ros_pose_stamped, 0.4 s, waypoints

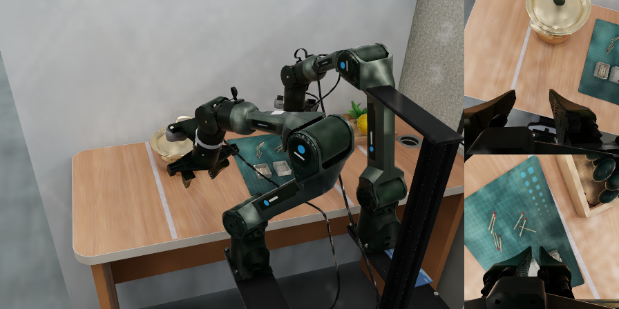R 340 -77 40, 3 2 -100, -46 -89 -3, 12. L 168 219 112, 37 10 -92, 27 -96 0, 60. Camera -690 379 734, 81 -23 -54, -27 -96 0
right_pose: {position: {x: 0.3400, y: -0.0773, z: 0.0397}, orientation: {x: -0.971, y: 0.238, z: -0.012, w: 0.012}}
right_gripper: {position: 0.0123}
left_pose: {position: {x: 0.1676, y: 0.2188, z: 0.1116}, orientation: {x: -0.971, y: -0.135, z: -0.197, w: 0.027}}
left_gripper: {position: 0.0601}

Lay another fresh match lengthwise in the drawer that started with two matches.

right_pose: {position: {x: 0.3765, y: -0.0597, z: 0.0385}, orientation: {x: -0.914, y: 0.405, z: -0.020, w: 0.019}}
right_gripper: {position: 0.0127}
left_pose: {position: {x: 0.1675, y: 0.2188, z: 0.1117}, orientation: {x: -0.971, y: -0.134, z: -0.196, w: 0.027}}
left_gripper: {position: 0.0602}
